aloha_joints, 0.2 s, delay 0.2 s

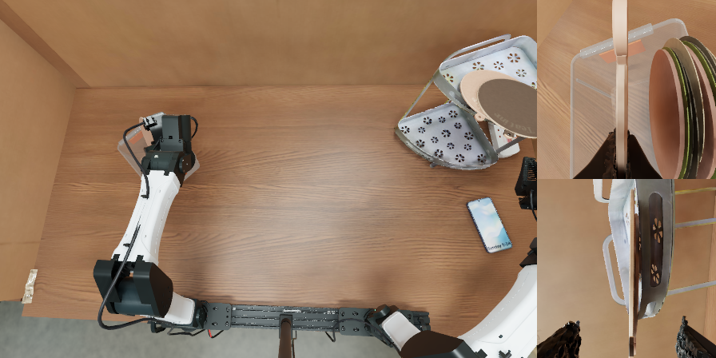R joints -50 83 78 -16 -47 81, 366 -495 374, 97 -3 -24, -23 11 -97, 57. L joints -1 104 86 -41 -40 -18, 448 348 201, 42 62 -66, 55 -75 -36, 4. Camera 152 -10 945, 27 7 -96, 3 -100 -6
[-0.020, 1.824, 1.494, -0.709, -0.691, -0.319, 0.04, -0.880, 1.453, 1.366, -0.285, -0.815, 1.420, 0.62]

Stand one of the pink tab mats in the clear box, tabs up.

[-0.020, 1.904, 1.362, -0.502, -0.695, -0.385, 0.00, -0.881, 1.455, 1.366, -0.285, -0.815, 1.420, 0.62]
